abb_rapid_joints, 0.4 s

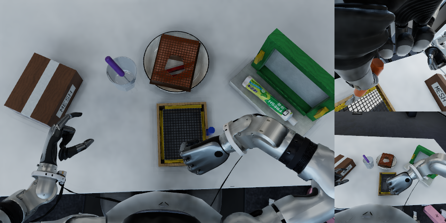R joints -73 -76 76 -29 -79 -47 -44, 176 -63 139, 24 21 -95, 71 -70 3, 16, tips 8 -78 134, 6 -107 134, 13 -74 87, 27 -78 83, 40 -81 75. L joints 22 91 -46 -19 -32 -38 44, 224 196 125, 45 -85 -26, 89 44 11, 56, tips -9 61 136, -10 133 133, 5 79 82, 19 82 79, 34 82 75. Camera 61 -6 947, 25 1 -97, 4 -100 0
T_ROB_R: MoveAbsJ [-73.4,-76.1,76.0,-28.7,-78.8,-47.5,-44.2], vmax, fine, tool0;
T_ROB_R: g_MoveTo 16.2;
T_ROB_R: Set_thumb [7.6,-78.0,134.3];
T_ROB_R: Set_index [5.6,-107.1,134.1];
T_ROB_R: Set_middle [13.1,-74.0,87.2];
T_ROB_R: Set_ring [26.8,-78.0,82.5];
T_ROB_R: Set_little [39.8,-80.9,74.6];
T_ROB_L: MoveAbsJ [22.3,91.2,-45.8,-18.7,-32.0,-38.0,43.8], vmax, fine, tool0;
T_ROB_L: g_MoveTo 56.4;
T_ROB_L: Set_thumb [-9.0,61.0,136.4];
T_ROB_L: Set_index [-10.1,132.6,132.8];
T_ROB_L: Set_middle [5.0,78.8,82.1];
T_ROB_L: Set_ring [19.4,82.4,79.2];
T_ROB_L: Set_little [33.9,82.5,75.2];

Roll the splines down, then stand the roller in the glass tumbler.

T_ROB_R: MoveAbsJ [-72.8,-75.3,76.5,-27.3,-79.8,-47.7,-46.1], vmax, fine, tool0;
T_ROB_R: g_MoveTo 0.0;
T_ROB_R: Set_thumb [7.5,-77.6,134.5];
T_ROB_R: Set_index [5.6,-107.0,134.1];
T_ROB_L: g_MoveTo 59.7;
T_ROB_L: Set_thumb [-8.8,61.7,136.4];
T_ROB_L: Set_index [-9.9,131.9,132.9];
